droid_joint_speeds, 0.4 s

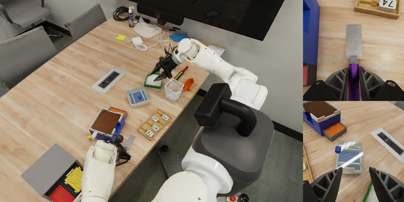R joints -88 -32 99 -91 12 21 66, 456 -363 182, 52 49 -70, 79 -58 18, 42. L joints 38 -42 -9 -96 -29 35 -36, 381 58 22, 7 -50 -86, -99 -14 0, 16. Camera 31 322 956, 34 -52 -78, -83 -56 1

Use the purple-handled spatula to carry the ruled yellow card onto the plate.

[0.00, 0.00, 0.00, 0.00, 0.00, 0.00, 0.00, 0.53, -0.04, 0.03, -0.02, -0.06, -0.02, 0.05, -0.03, 1.00]
